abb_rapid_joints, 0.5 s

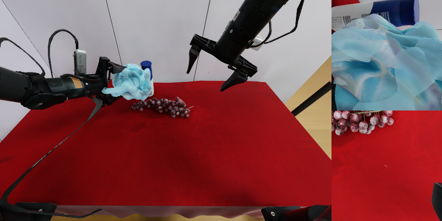R joints 23 90 -81 9 69 44, 312 -134 248, 16 27 -95, -34 -89 -31, 99. L joints -10 95 -36 47 -40 -110, 379 132 181, 69 -61 -38, 21 -32 92, 92. Camera -1 -16 455, 67 -1 -74, 0 -100 1
T_ROB_R: MoveAbsJ [23.2,89.8,-80.6,8.6,68.8,44.2], vmax, fine, tool0;
T_ROB_R: g_MoveTo 99.4;
T_ROB_L: MoveAbsJ [-10.2,94.5,-35.6,47.0,-39.5,-110.4], vmax, fine, tool0;
T_ROB_L: g_MoveTo 92.3;

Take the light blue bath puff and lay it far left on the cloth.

T_ROB_R: MoveAbsJ [28.0,101.9,-88.8,3.7,68.0,16.6], vmax, fine, tool0;
T_ROB_R: g_MoveTo 99.8;
T_ROB_L: MoveAbsJ [7.3,99.3,-33.0,42.4,-40.5,-104.8], vmax, fine, tool0;
T_ROB_L: g_MoveTo 87.5;
